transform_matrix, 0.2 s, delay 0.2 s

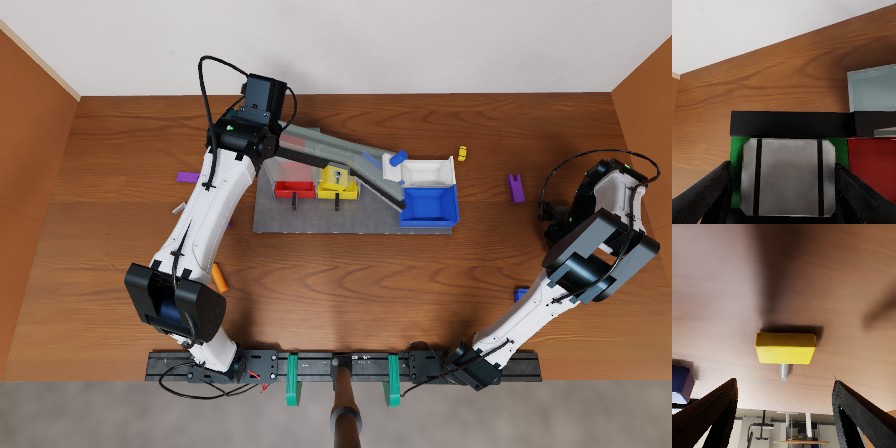R 257 -544 46, -48 -13 -87, 24 -97 1, 58. L 474 204 260, 61 36 -71, -2 -88 -47, 59. Camera 49 9 891, 32 1 -95, 0 -100 -1
right matrix: 0.846 0.241 -0.475 0.257 0.206 -0.970 -0.126 -0.544 -0.491 0.009 -0.871 0.046; gripper: 0.058
left matrix: 0.795 -0.020 0.607 0.474 -0.299 -0.882 0.363 0.204 0.528 -0.470 -0.707 0.260; gripper: 0.059

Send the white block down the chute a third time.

right matrix: 0.846 0.241 -0.475 0.257 0.206 -0.970 -0.126 -0.544 -0.492 0.008 -0.871 0.046; gripper: 0.059
left matrix: 0.793 -0.011 0.609 0.468 -0.296 -0.880 0.370 0.195 0.532 -0.474 -0.702 0.283; gripper: 0.058
